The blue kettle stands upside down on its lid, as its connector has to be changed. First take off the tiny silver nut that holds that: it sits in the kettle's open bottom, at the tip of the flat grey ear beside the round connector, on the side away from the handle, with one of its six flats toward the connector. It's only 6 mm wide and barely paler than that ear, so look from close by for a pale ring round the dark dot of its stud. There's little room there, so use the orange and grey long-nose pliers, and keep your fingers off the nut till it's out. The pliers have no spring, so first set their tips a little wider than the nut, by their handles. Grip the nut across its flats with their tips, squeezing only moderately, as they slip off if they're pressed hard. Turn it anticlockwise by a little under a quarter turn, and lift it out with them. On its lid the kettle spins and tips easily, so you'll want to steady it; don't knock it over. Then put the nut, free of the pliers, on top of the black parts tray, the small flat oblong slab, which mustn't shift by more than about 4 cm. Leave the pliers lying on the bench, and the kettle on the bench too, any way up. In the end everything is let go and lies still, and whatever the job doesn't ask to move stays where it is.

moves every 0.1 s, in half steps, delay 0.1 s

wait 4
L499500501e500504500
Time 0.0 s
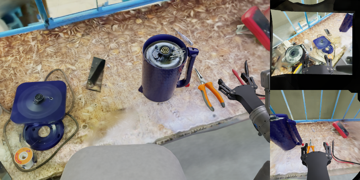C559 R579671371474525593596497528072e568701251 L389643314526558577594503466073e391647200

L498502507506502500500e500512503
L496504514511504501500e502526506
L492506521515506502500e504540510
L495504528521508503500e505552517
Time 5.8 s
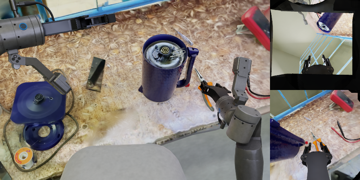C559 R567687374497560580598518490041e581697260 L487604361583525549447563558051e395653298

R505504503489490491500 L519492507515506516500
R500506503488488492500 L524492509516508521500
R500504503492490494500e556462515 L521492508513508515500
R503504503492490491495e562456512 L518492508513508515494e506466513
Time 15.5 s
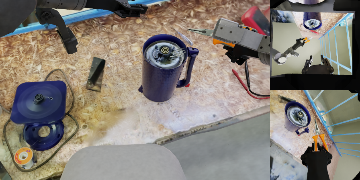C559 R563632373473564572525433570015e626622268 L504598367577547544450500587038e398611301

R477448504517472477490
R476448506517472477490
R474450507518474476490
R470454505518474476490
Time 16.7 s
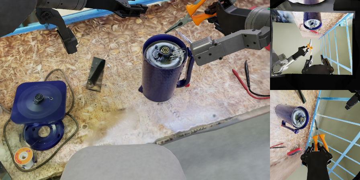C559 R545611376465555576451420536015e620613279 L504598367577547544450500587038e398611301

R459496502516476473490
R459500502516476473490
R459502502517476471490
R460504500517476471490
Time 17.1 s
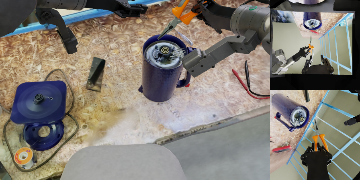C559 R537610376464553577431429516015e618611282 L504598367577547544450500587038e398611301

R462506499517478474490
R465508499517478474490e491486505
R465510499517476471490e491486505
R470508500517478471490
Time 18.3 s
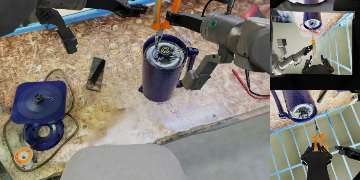C559 R524613377459548578409473469015e614607286 L504598367577547544450500587038e398611301

R486506499517480474490
R492504499511488485490
R495504497502496496490
hold
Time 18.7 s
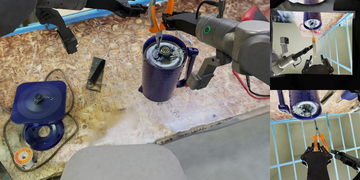C559 R521614377458547578410488458015e614607287 L504598367577547544450500587038e398611301

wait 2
L510502502501504501500
L518504505503508500500
L524506506501510499500
L521510506499508499500e505476493
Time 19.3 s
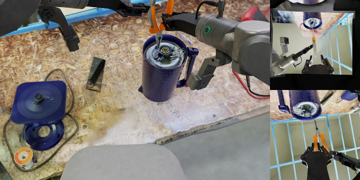C559 R521614377458547578410488458015e614607287 L506598368579546541454499589038e399610301

L518508505499506499500e504470489
L508504506501504501500
L508504506
L511506504
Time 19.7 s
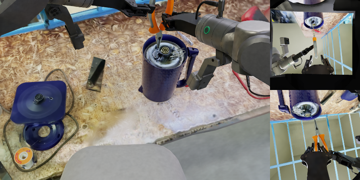C559 R521614377458547578410488458015e614607287 L509599369580546538457500590038e400607300

L511508504e503482495
L511508504e503480492
L508506503
L508506503
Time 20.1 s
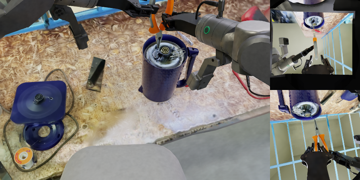C559 R521614377458547578410488458015e614607287 L511600369581545538457500590038e400605300

L508506503
L508506503
L508506503e504486496
L508506503e505482493
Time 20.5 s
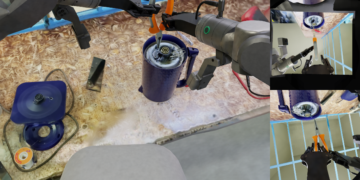C559 R521614377458547578410488458015e614607287 L512601370581545538457500591038e401604300

L508504503501502501500
L510504502
L507506502
L507506502
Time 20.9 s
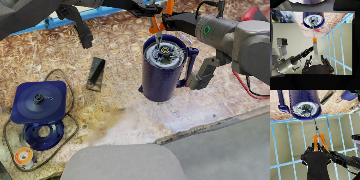C559 R521614377458547578410488458015e614607287 L513601370581545538458499591038e402603300

L508508503
L510508502
L507506502e504488496
L506504500500502500461e504488496
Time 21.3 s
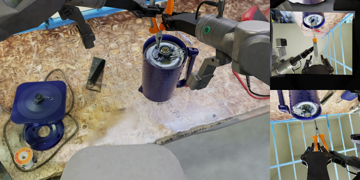C559 R521614377458547578410488458015e614607287 L514602371581545537458499591038e402603300

L501502501501502501461
L501502501499500501474
L503502500499500501486
L503502500500500500486
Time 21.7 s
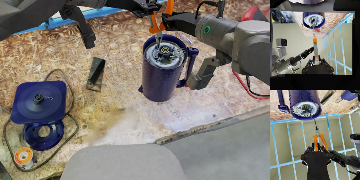C559 R521614377458547578410488458015e614607287 L514602371581545537459500591015e402601299

L500502500500500500486
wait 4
R504502502495500507490
R508504503494500514490
R510504505492500518490
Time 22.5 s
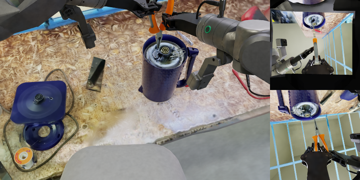C559 R522614377456547576411483458015e615608286 L515602371581546537459500591015e402601300

R512504505492500518490
R510502505494500514490
R508502503496502511490
R505500503498502507490
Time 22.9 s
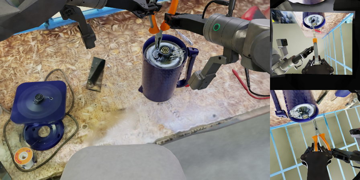C559 R523615377451546574413473459015e616610285 L515602371581546537459500591015e402601300

R504500502
R504500502499500501514
R504498502500500500514
R504498502500502500511
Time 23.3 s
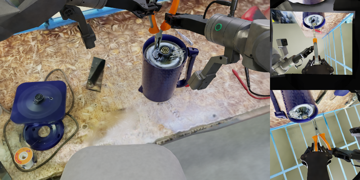C559 R523615377450545574413471459025e617611284 L514602371581546537459500591015e402601300

hold
hold
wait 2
R505496490
R511490482
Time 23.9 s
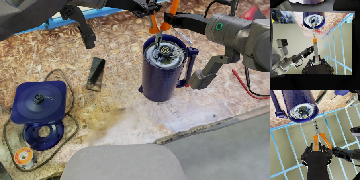C559 R524615377451545574413471460027e617611284 L514602371581546537459500591015e402601299

R514486482
R514486482 Le500488494
R514486480 Le502488493
R514486482
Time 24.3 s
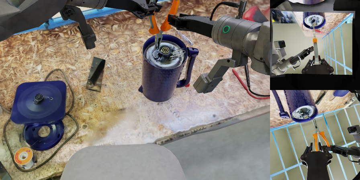C559 R526613374451546574413471460027e618611281 L514603371581546537459500591015e402601299

R504498489502500493515 L503504503
R493510495501500486515 L504508504
R486516496502500485510 L504510504500500503490
R489514499502500487500 L503510503
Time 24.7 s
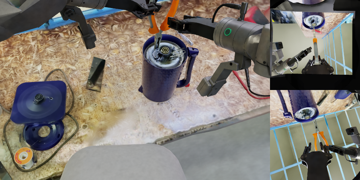C559 R526613371454548575411478460041e618610281 L515604372581546537459499591015e402601299

R490514498501500489516 L503510503
R492512499501500489516 L504510504
R490512498501498489510 L504510504
R493512498501498489500 L503510503499502501490
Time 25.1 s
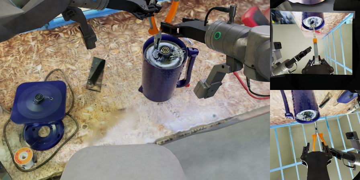C559 R525616371458551575410485460056e616608283 L515605373580547537459499591015e403601300

R494510500499500490500 L503508503
R494508500501500492500e492500515 L502508506
R494506500e495504512 L503508503
R494508500500500494516 L501504501
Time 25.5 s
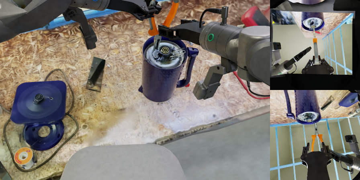C559 R524617371460553575409490459056e615607285 L515606373580547536459499591015e403601300

R494508500499500493516
R494506500500500494511
R497506500500500494500
R497506500
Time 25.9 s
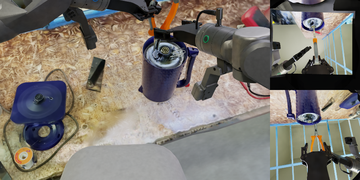C559 R523618371462554575409493459071e614607287 L515606373580547536459499591015e403601300

R494506500500500494500
R494508500499500493500
R494508500499498493500
R497506500
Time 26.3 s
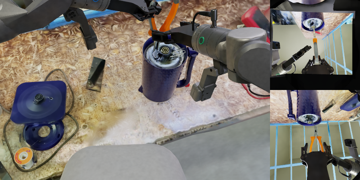C559 R522620370464556574409497459071e613606288 L515607373580547536459499591015e403601300

R497506500500500494500
R496506501
R496504501
R500502500
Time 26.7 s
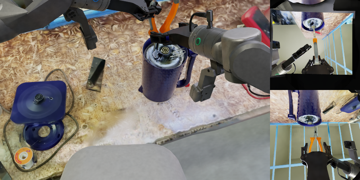C559 R521620370465557574409499459071e612605288 L515606373580547536459499591015e403601300

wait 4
R499504501 L501502499
R499506501 L503504500
R499508501 L503506500
R499510501 L501508499
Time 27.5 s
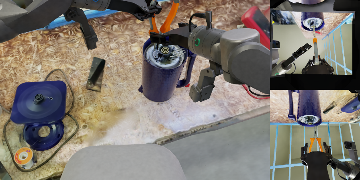C559 R521621371466557575409499459071e612605289 L515606373580547536459499591015e403601300

R500510500 L501508499
R500510500 L501508499
R500508500499500499500 L501508499
R500508500 L500508497
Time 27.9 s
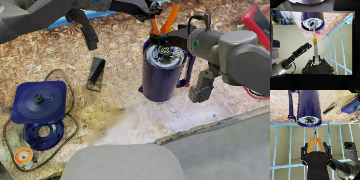C559 R521623371466557575409500459071e612606289 L516607373580547536459499591015e403601300

R499506501 L499506499
R499508501 L497506500
R499508501 L499506501
R497510500 L499508501
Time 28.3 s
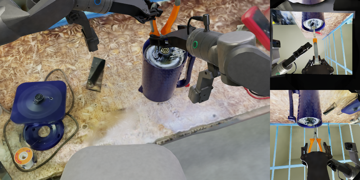C559 R521624371466558575409500459071e612606289 L516608373581547536459499591015e403601300

R500508500 L499508501
R500510500 L499508499
R500508500 L497506500
R500510500 L497506500
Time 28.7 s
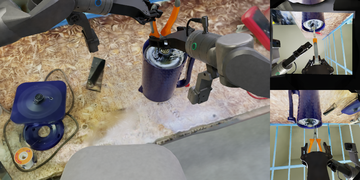C559 R521625371466558574409500459071e612606289 L516609373580547536459499591015e403602300

R501508501 L499508501
R501508501 L499508501
R499508501 L497506500
R499508501 L497506500
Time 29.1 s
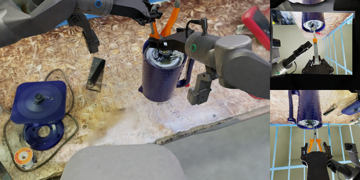C559 R521626371466558575409500459071e612607289 L516610373581547536459500591015e403602300

R500508500 L497508500
R500508500 L499508501
R500510500500502500500 L499508501
R500510500 L497506500
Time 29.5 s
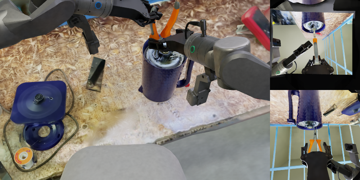C559 R521628372467557575409500459071e612607289 L516611373581547536459500591015e403602300

R499510501 L499508499
R499508501 L499508501
R499508501 L499506501
R499504499 L497506500
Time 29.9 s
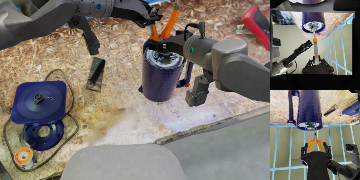C559 R521629372467557575408500460071e612608290 L516611373581547536459499591015e402603300

L497508500
L497508500
L499508501
L499508501
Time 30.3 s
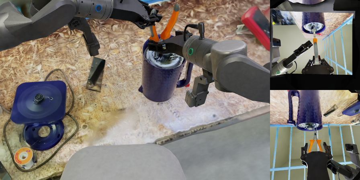C559 R521629372467557575409500459071e612608290 L516612373581547536459500591015e402603300

L497506500
L497504500
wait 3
R497500505 L497502500
R495500510 L497502500
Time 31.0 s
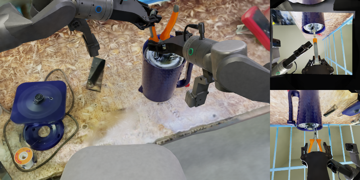C559 R521629372467558575409500460071e612608290 L516613373580547536459499591015e402603300

R495498512 L497502500
R497500508 L497502500
R497502508
R497502508
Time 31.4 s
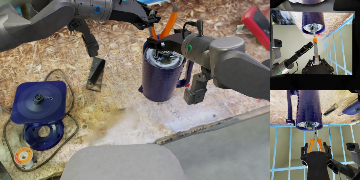C559 R520629373467557575409500460071e612608291 L515613373580547536459499591015e402603300

R497500508
R495500507
R495500507
R497502508
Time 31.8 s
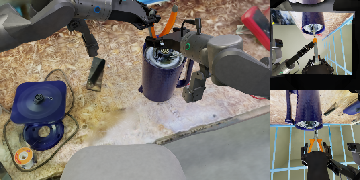C559 R519629375467557575409500460071e611607292 L515613373580547536459499591015e401604300

R498502507
R498502507
R495500507
R495500507
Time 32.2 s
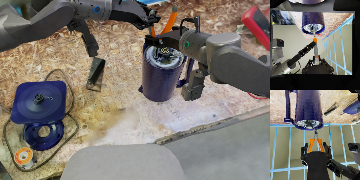C559 R519629376467557575409500460071e610607292 L515613373580547536459499591015e401604300

R497500508
R497502508
R498502507
R498502504
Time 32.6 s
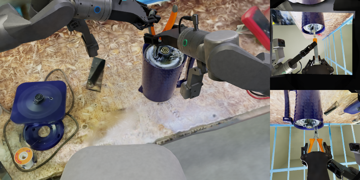C559 R518629377467557575409500460071e609607293 L515613373580547536459499591015e401604300

hold
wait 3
R497500500 L500502500499500501504
R495500497 L501500499
R495500497 L501500499
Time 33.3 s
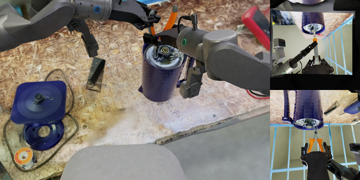C559 R518629377467558575409500460071e609607294 L515613373580547536459500591015e401603300

R496500498501498501494 L501500499
R497500500501498501494
R501500499500500500488
R500498497500500500488
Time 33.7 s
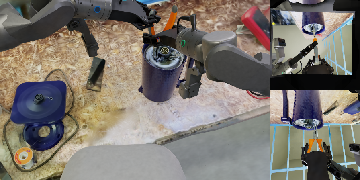C559 R517629377466557575409500459066e609607294 L515613373580548536459500591015e402603300

R499498499500500500488
R499498499500500500488
R500498500500500500488
R500500500500500500488
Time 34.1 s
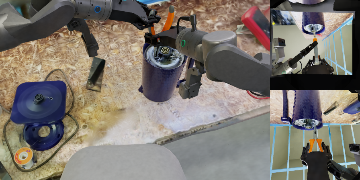C559 R517629377466557575409500459056e609607294 L515613373580548536459500591015e402603300

R500500500500500500488
R500500500500500500494
R500500500500500500494
R500500500500500500494
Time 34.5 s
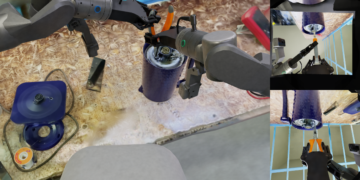C559 R517629377466557575409500459055e609607294 L515613373580548536459500591015e402603300

R500500500500500500504
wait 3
R500502500
L500502500500500500518
L500502500500500500518
L500498500501500499513
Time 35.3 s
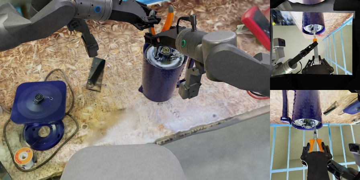C559 R517629377466557575409500459055e609607294 L515614373580548536459500591029e402603300

L500494500
L500496500
L499496501
hold
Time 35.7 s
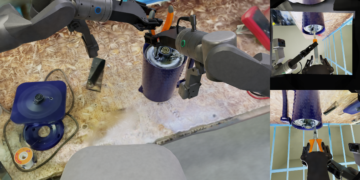C559 R517629377466557575409500459055e609607294 L515614373580548536459500591031e401603300

L490490495
L481486490
L477484489
L477484489
L475484487
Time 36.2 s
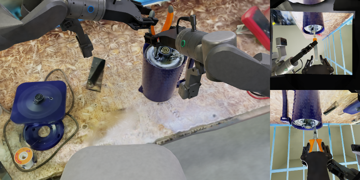C559 R517629377466557575409500459055e609607294 L512612371580547536459500591031e399604298

L475496496500496500500
L476508503501494499500
L478516506501494499500
L478520506499494499500
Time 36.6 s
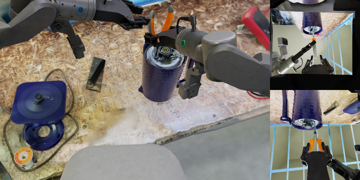C559 R517629377466557575409500459055e609607294 L507611371580547539457499590031e396604295

L481520506499494499500
L487520512500494497494
L493524517501492499494
L495528518500490500494
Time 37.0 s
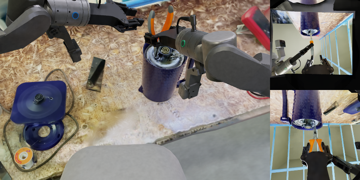C559 R517629377466557575409500459055e609607294 L504614373578545543452499588028e393607294

L496526517499492499500
L495526518500492497500
L495526518500492497500
L496526517499492499494
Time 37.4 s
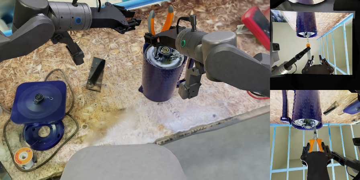C559 R517629377466557575409500459055e609607294 L503618377576543548447499585024e392609294

L497526518499492499494
L499528517501492499500
L500530516501492499500
L499530517500492497500e499522508
